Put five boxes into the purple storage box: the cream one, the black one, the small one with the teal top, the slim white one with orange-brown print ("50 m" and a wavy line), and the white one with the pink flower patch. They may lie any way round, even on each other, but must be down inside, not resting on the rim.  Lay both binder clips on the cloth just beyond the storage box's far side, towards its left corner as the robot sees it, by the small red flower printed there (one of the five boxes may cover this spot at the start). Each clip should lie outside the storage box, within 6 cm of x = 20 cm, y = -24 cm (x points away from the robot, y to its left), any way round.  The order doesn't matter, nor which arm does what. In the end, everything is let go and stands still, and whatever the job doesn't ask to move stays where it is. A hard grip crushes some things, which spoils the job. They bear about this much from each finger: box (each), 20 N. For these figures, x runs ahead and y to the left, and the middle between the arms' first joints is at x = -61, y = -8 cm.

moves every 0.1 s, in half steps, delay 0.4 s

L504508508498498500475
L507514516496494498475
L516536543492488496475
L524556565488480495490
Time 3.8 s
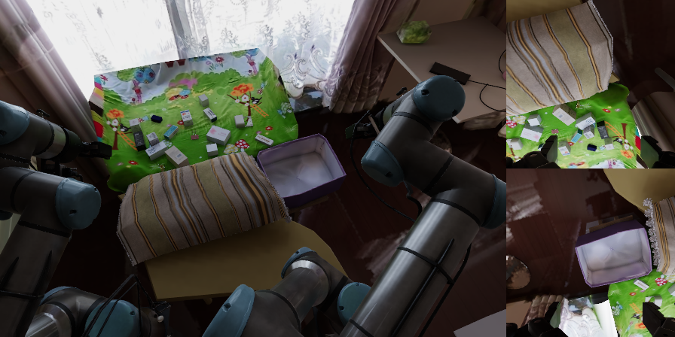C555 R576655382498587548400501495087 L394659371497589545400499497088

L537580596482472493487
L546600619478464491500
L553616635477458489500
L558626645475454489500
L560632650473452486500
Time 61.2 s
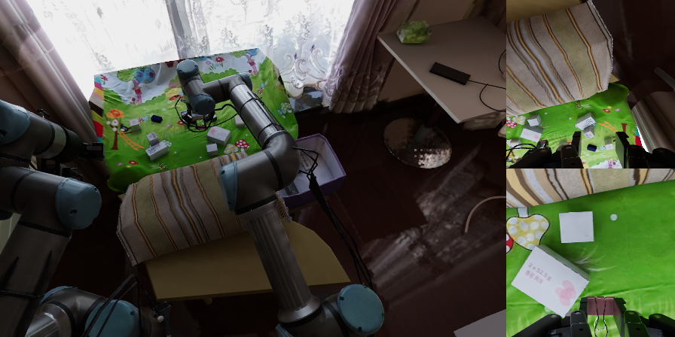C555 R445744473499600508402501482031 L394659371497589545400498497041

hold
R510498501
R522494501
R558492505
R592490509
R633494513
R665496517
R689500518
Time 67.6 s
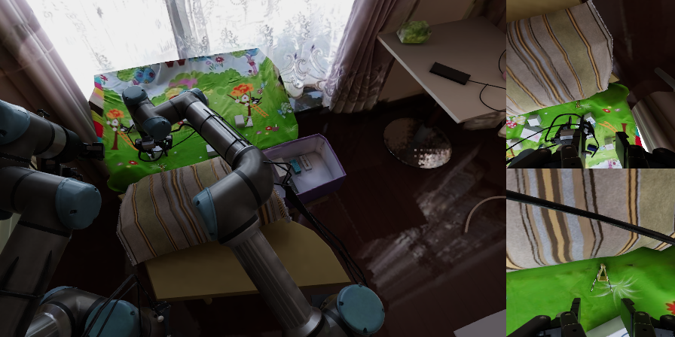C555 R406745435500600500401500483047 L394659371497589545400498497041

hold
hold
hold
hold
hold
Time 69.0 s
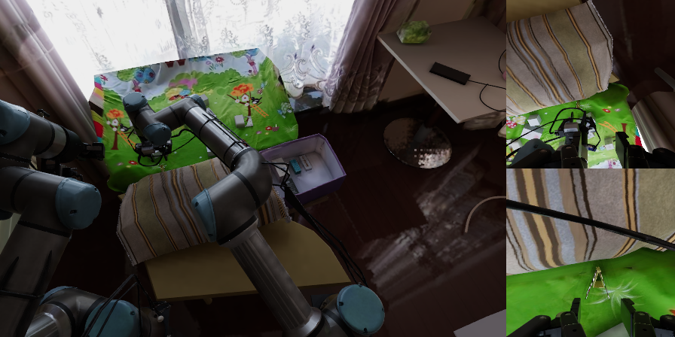C555 R405752434500600501401500486047 L394659371497589545400498497041

R502518500500500498460
R502512500500500498460
R502508500
R502504500500500500467
R502504500500500500468
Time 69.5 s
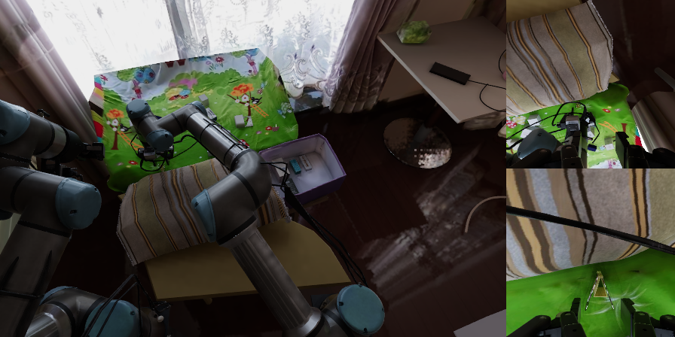C555 R405758434500600501401500488047 L394659371497589545400498497041

R502504500500500500468
R502504498
R502488498
R502474498
R502438498
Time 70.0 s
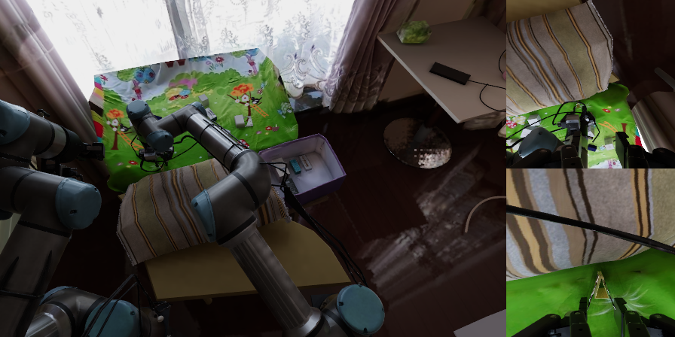C555 R405758434500600501401500488032 L394659371497589545400498497041

R502402500
R502392502
R504398502
R504426502
R504450502
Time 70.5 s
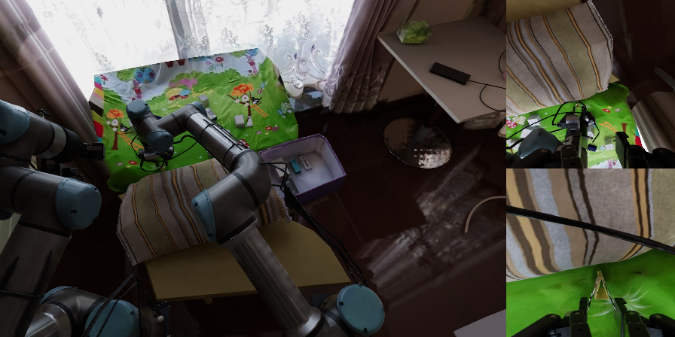C555 R406755434501600500401501488032 L394659371497589545400498497041

R502468502
R502480502
R502486504
R502488502
R502492502
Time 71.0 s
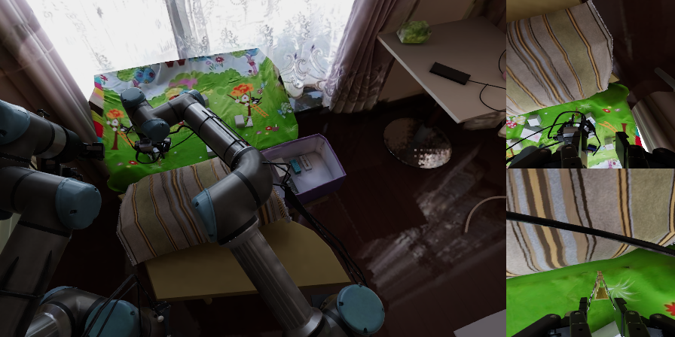C555 R406744434501600500401501488032 L394659371497589545400498497041

R502494502
hold
hold
hold
hold
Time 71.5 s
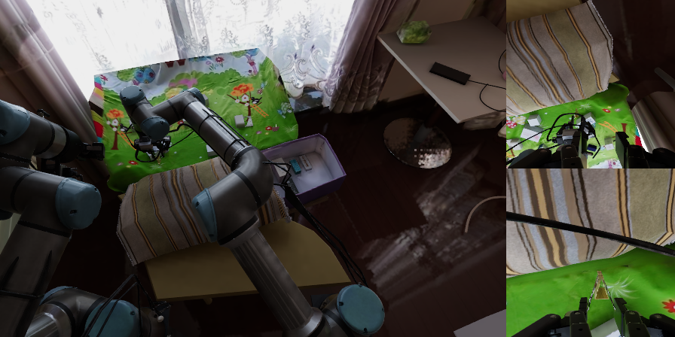C555 R406742434500600501401500488032 L394659371497589545400498497041

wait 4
R504490502
R510480505
R539468520
R568456536
R611464558
R642476574
R665490587
R681500592
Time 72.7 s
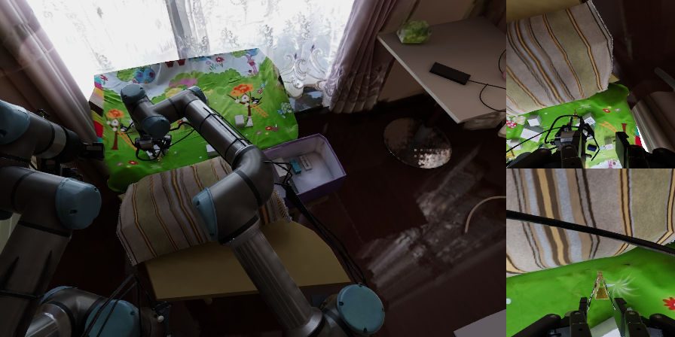C555 R409740436500600501401500488032 L394659371497589545400498497041

R689504597
R691508597
R693508599
R693510599
R695510599
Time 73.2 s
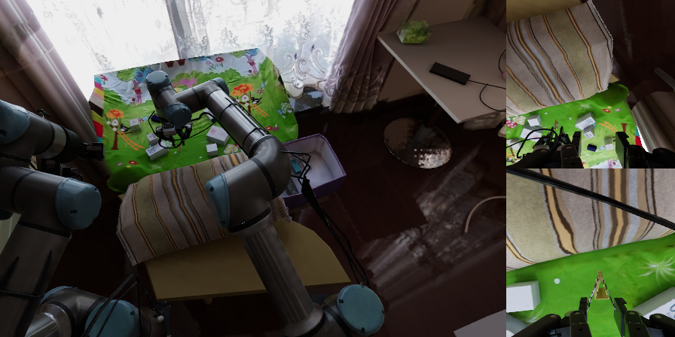C555 R431738448500600500401500488032 L394659371497589545400498497041

R695510599
R695510599
R695508599
R693510599
R693510599
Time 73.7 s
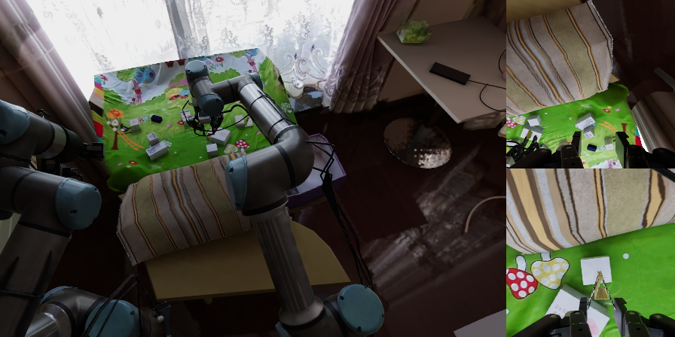C555 R460740463500600500401500488032 L394659371497589545400498497041

R689522597
R685534594
R652558576
R619580561
R578584538
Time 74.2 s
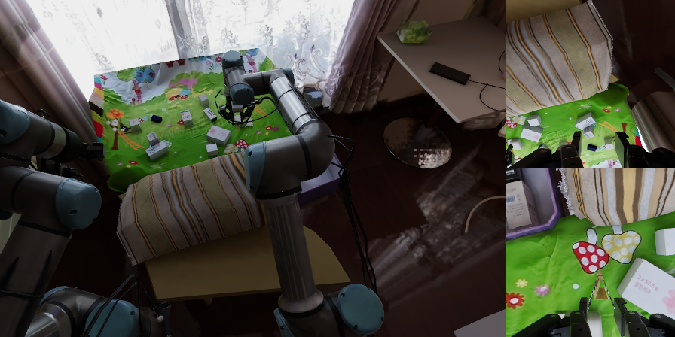C555 R489741478500600501401500488032 L394659371497589545400498497041

R547580523
R525568511
R512558505
R506542502498500500514
R504530500498500500513
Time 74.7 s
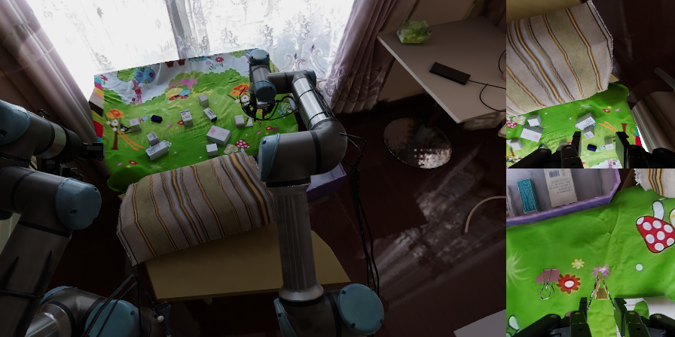C555 R508750488500600501401500488032 L394659371497589545400498497041

R502518500498500500513
R502512500500500500513
R502506500500500500510
R500504502
hold
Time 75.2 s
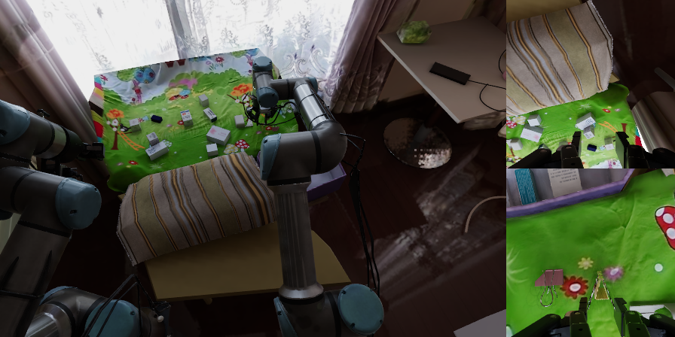C555 R510757488500600500401500488034 L394659371497589545400498497041

hold
hold
hold
hold
hold
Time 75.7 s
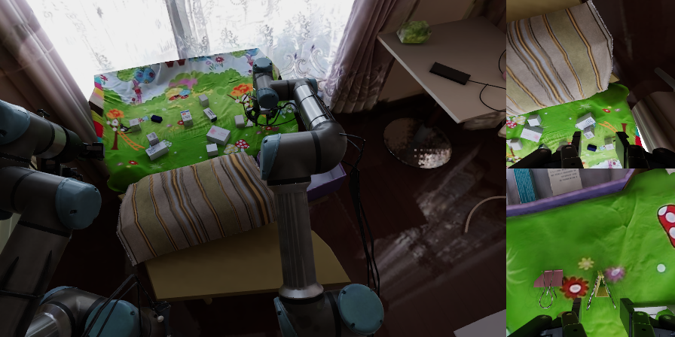C555 R510758488500600500401500488045 L394659371497589545400498497041

R500488498
R500476498
R492446496
R484414495
R451404485502476500534
R419404476500452500534
R380420461500424500534
R349438450500404500534
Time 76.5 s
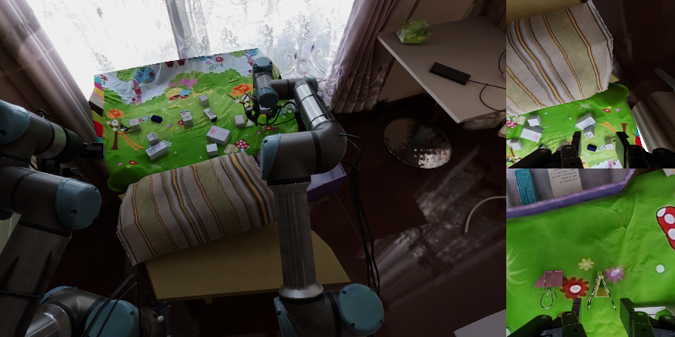C555 R510755488500600500401500488045 L394659371497589545400498497041

R327450440502392500519
R313460436502384500500
R315472436502382500500
R319482438502382500500
R349512448500404500500
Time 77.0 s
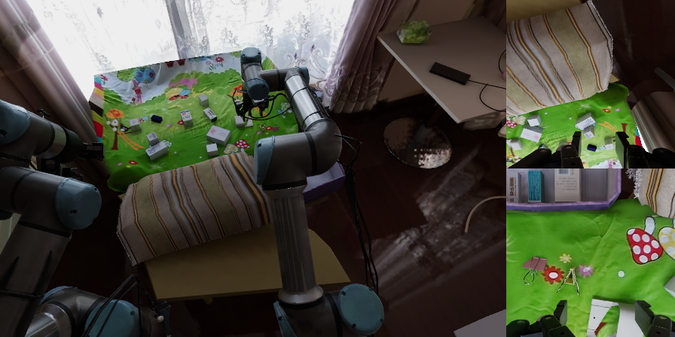C555 R494743483500600500410500456079 L394659371497589545400498497041

R376542457500428500500
R417554471500454500500
R447556481500474500500
R470542490500486500500
R484530493500494500500
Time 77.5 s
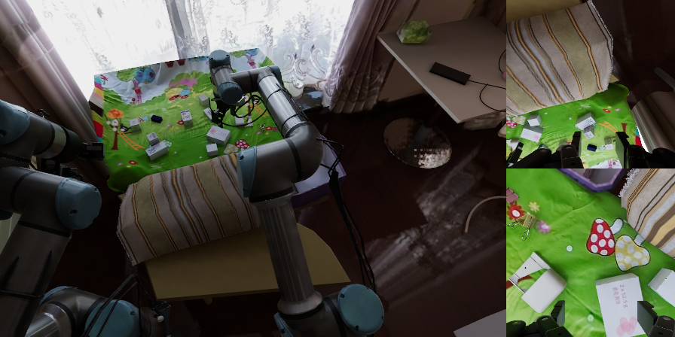C555 R469741475500600500448500415079 L394659371497589545400498497041

R492518496
R496510498
R496506498
R498504498
hold
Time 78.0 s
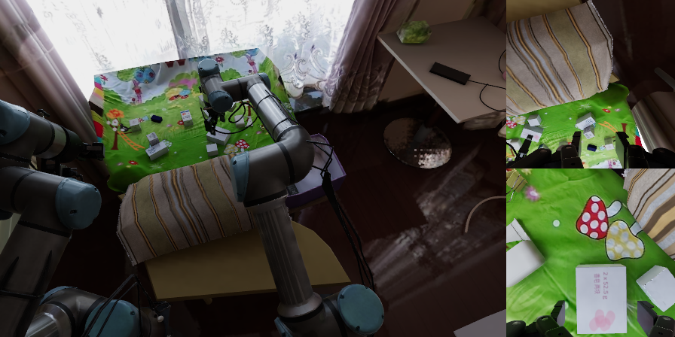C555 R463748473500600500458500409079 L394659371497589545400498497041

hold
hold
hold
hold
hold
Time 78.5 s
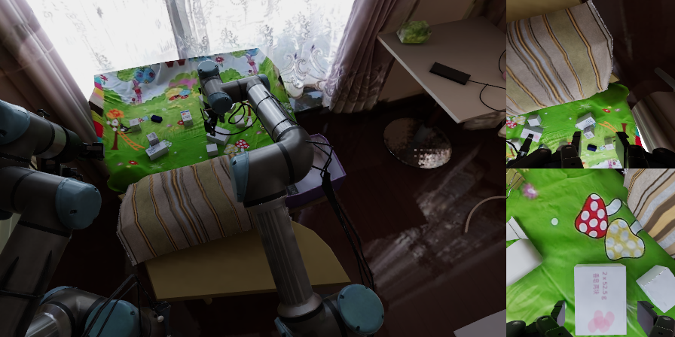C555 R462748472500600500458500409079 L394659371497589545400498497041

R500508500
R498518500
R498538500500498500500
R498556500
R500560500
R500556500
R500544498
R500532498
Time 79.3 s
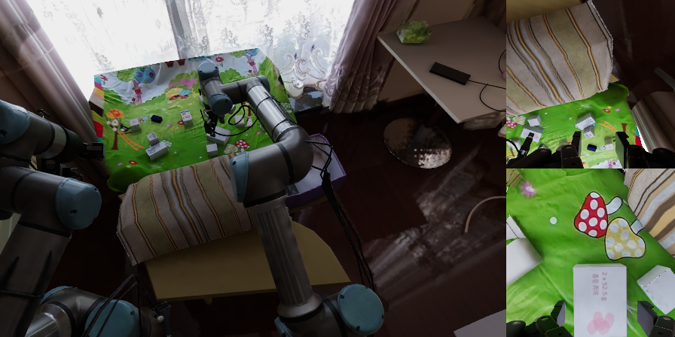C555 R462751472500600501458500409079 L394659371497589545400498497041

R500522498500500500481
R500516500500500500481
R500512500500500500481
R500508500
R500506500
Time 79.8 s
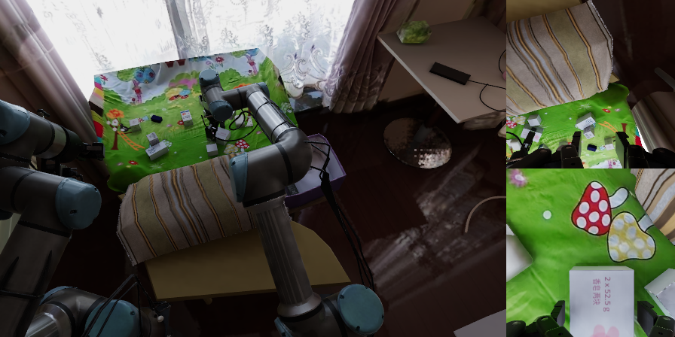C555 R462758472500600501459500409079 L394659371497589545400498497041

R500506500
R502506500
R502504500
R502488500
R502472500
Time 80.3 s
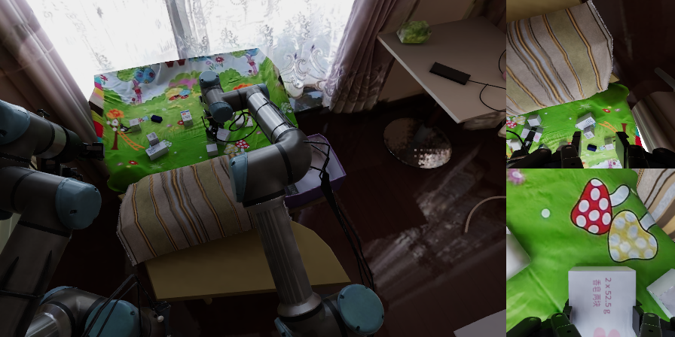C555 R462758472500600501459501409060 L394659371497589545400498497041

R506434496
R510398497
R514390497
R518396495
R516424497
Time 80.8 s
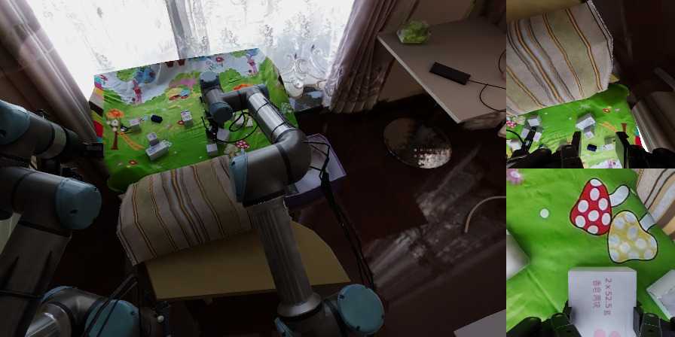C555 R462758472500600500459500409060 L394659371497589545400498497041

R512448499
R508468500
R504480500
R502486502
R502494502
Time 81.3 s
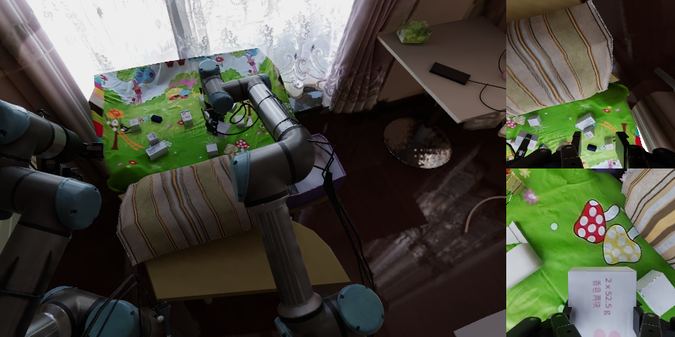C555 R464745471500600500459500409060 L394659371497589545400498497041

R500500500
hold
hold
R498504500
R498504500
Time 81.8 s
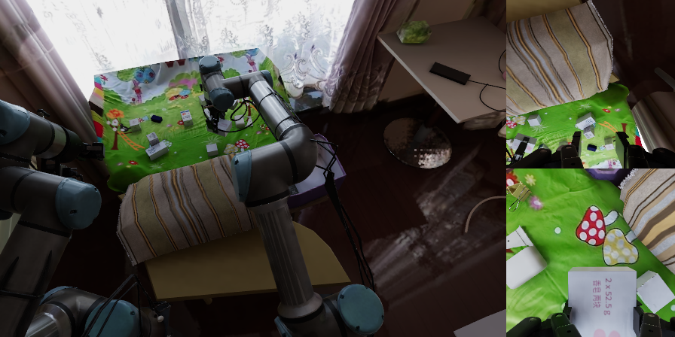C555 R465742471500600500459500409060 L394659371497589545400498497041

hold
hold
hold
hold
hold
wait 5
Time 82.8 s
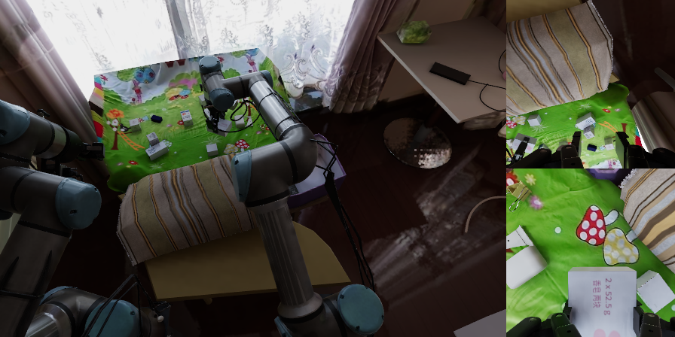C555 R464743471500600501459500409060 L394659371497589545400498497041

R508486498
R514474495
R543452482
R574428470
R617428450500518500500
R652434434500534500500
R677458422500548500500
R693482412500556500500
R701506409500558500500
R703524407500556500500
